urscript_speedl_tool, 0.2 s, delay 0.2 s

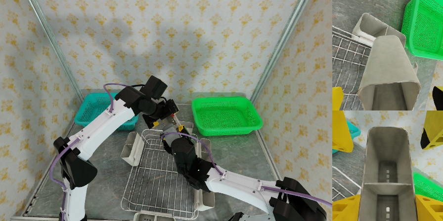R 35 569 426, -15 19 97, 83 -50 23, 51. L -3 538 482, 41 82 41, 82 -53 23, 90. Camera 810, 0 72 70, 100 0 0

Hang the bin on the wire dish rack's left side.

speedl(in_tool([0.000, 0.000, 0.000, 0.00, 0.00, 0.00]), a=5) # right
rq_move(226) # right
speedl(in_tool([0.002, 0.000, -0.001, 0.00, 0.00, 0.00]), a=5) # left
rq_move(5) # left
